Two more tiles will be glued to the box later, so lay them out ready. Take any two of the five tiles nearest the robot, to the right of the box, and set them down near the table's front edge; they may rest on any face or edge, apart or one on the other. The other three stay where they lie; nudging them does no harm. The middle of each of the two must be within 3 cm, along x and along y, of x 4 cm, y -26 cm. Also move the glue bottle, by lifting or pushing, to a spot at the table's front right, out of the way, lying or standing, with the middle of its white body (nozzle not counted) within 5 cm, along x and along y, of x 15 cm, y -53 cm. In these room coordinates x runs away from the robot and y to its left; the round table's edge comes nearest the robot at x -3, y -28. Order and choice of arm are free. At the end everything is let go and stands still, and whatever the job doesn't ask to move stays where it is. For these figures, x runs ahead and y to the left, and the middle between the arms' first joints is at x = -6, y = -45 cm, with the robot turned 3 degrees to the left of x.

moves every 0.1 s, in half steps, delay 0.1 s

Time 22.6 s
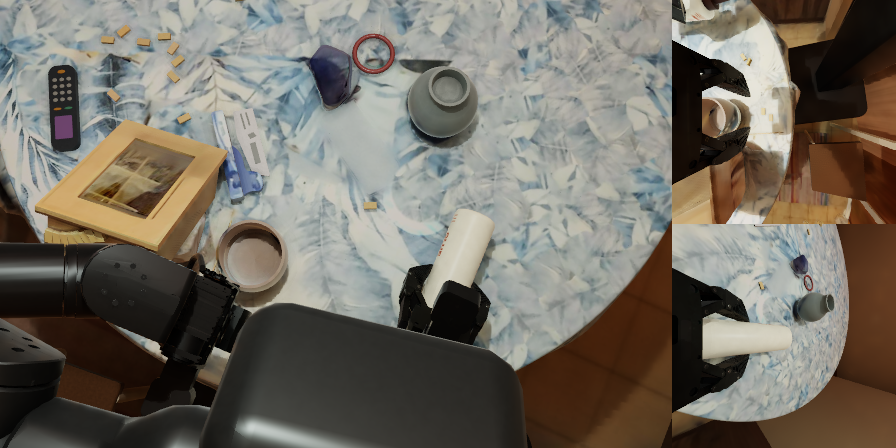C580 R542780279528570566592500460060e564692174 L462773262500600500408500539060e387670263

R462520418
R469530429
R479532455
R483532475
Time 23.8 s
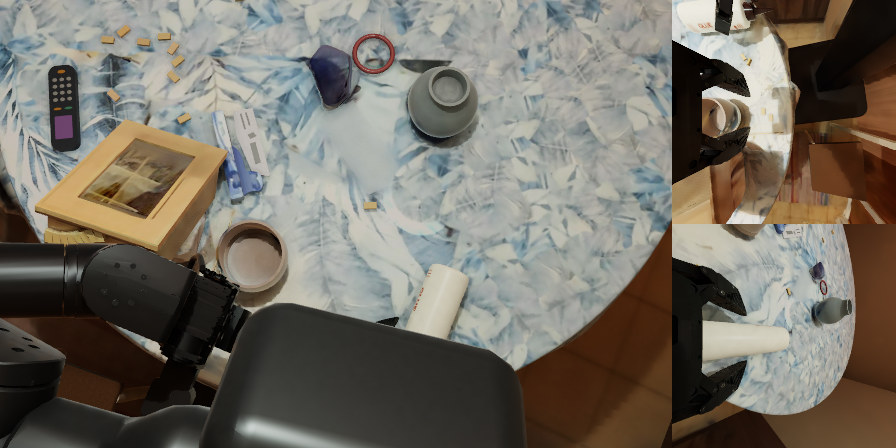C580 R534788264528570566592501461084e560691169 L462773262500600500408500539060e387670263

R498504493
R498504493
R497504495
R498504493
R498504493
R497504495
R497504495
R498504493
R498504493
R497504495
R497504495
R497504495
R497504495
R497504495
R499504496
R499502496
hold
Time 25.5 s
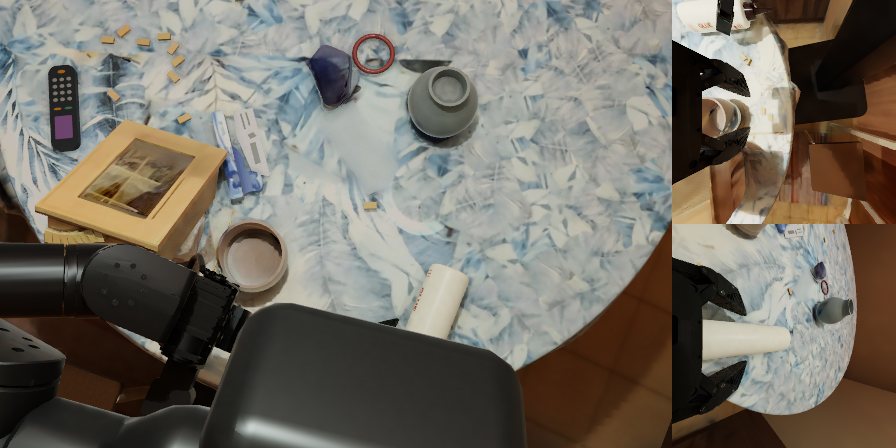C580 R534789264527570566592500461085e561690169 L462773262500600500408500539060e387670263

R501478498
R500454500
R501428504500500500511
R503416505500500500511
R502428507502500501509
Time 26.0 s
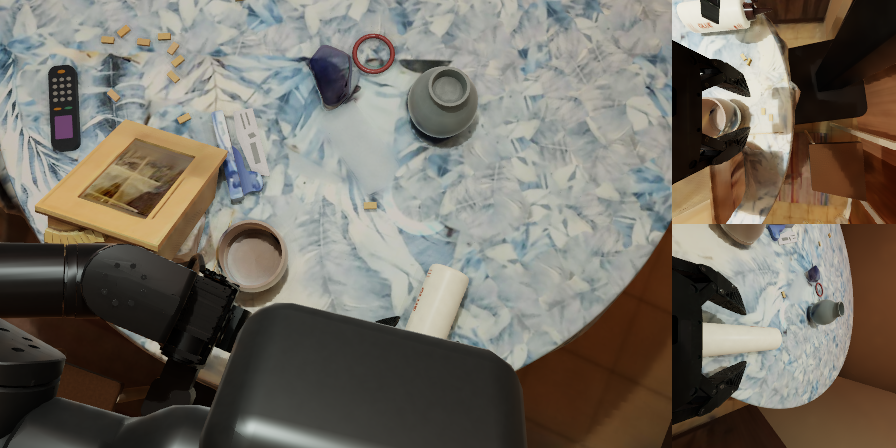C580 R534778264528571565592500461089e565688166 L462773262500600500408500539060e387670263

R503448505
R504474501
R504492499
R503500497
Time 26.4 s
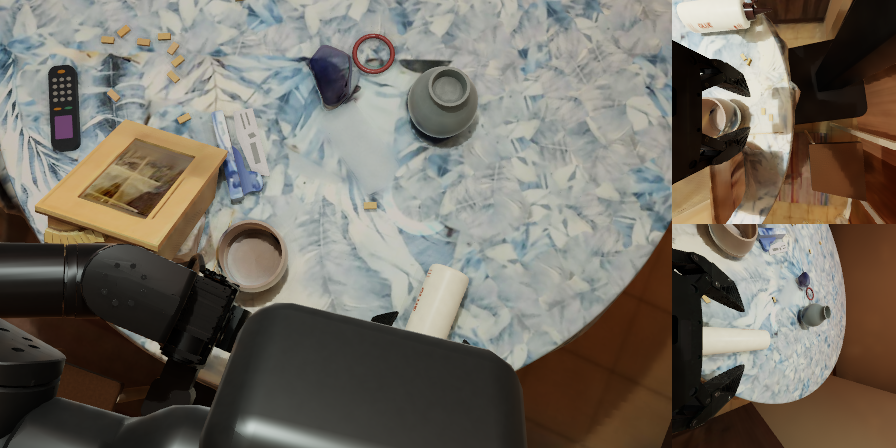C580 R534769265527570566592501461095e568686164 L462773262500600500408500539060e387670263

hold
hold
hold
hold
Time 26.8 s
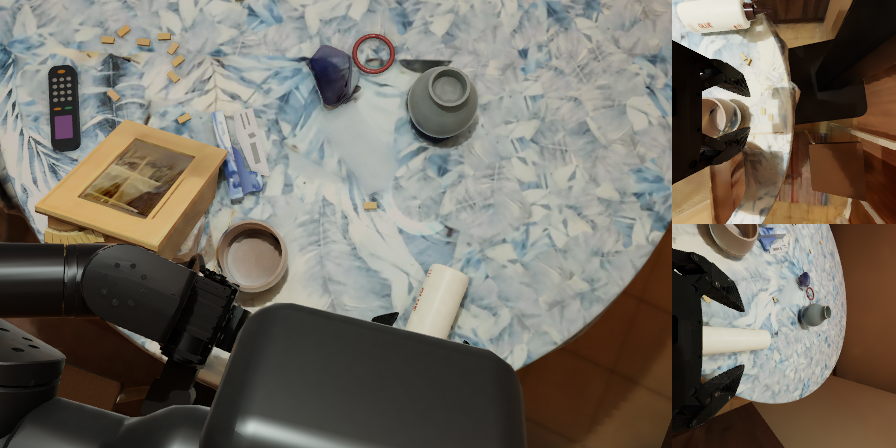C580 R534769265527570566592500461095e568686164 L462773262500600500408500539060e387670263

hold
hold
hold
hold
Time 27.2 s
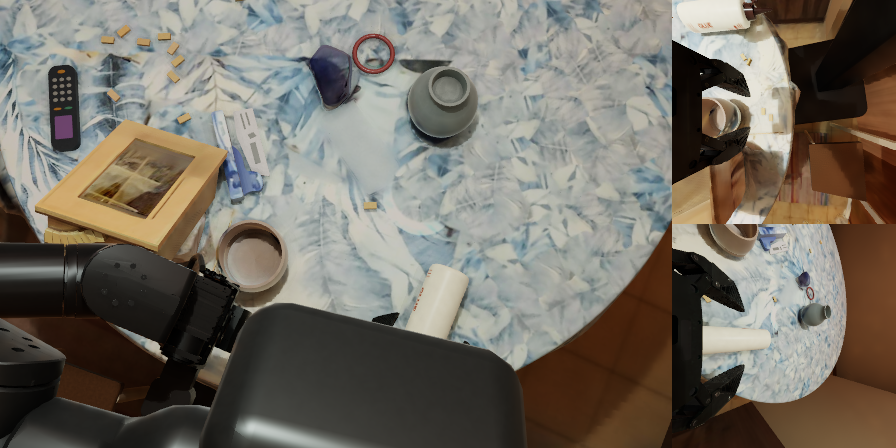C580 R534769265527570566592500461095e568686164 L462773262500600500408500539060e387670263

hold
hold
hold
hold
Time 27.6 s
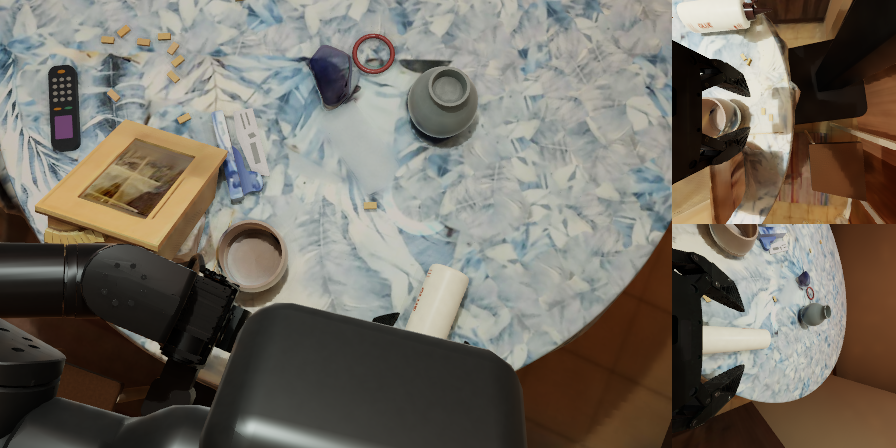C580 R534769265528570566592500461095e568686164 L462773262500600500408500539060e387670263

done
